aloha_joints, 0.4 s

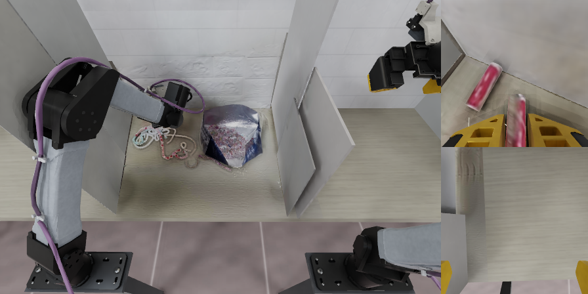R joints -14 78 97 -84 -5 -10, 273 -361 292, 43 -2 -90, -4 -100 0, 93. L joints -23 128 74 4 -48 -32, 501 226 14, 69 51 -52, 51 -85 -15, 14. Camera -81 -9 549, 62 1 -78, 0 -100 -1
[-0.405, 2.240, 1.289, 0.069, -0.830, -0.556, 0.15, -0.237, 1.360, 1.695, -1.468, -0.086, -0.178, 1.00]

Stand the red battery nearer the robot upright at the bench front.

[-0.401, 2.204, 1.289, 0.089, -0.861, -0.562, 0.11, -0.237, 1.360, 1.695, -1.468, -0.086, -0.178, 1.00]
